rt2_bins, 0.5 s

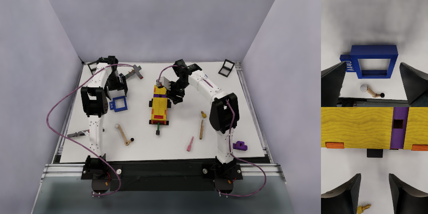R 376 -73 118, 3 46 -89, 100 -2 2, 49. L 448 271 42, 0 0 -100, 25 -97 0, 93. Camera -184 -1 961, 51 1 -86, 0 -100 -1

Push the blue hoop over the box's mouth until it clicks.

0 128 128 128 128 128 128 122 127 128 115 128 130 127 1
